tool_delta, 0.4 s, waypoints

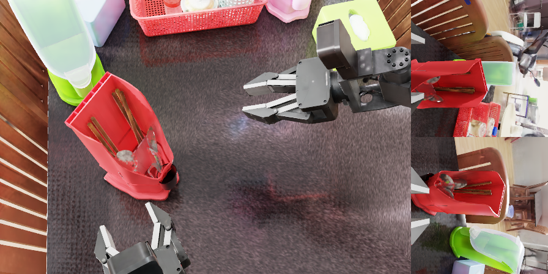R 75 621 328, -89 46 7, 8 0 100, 31. L -101 603 133, -40 42 81, 89 -4 46, 59. Camera 888, 0 92 40, 100 0 0

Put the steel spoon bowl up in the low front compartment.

done
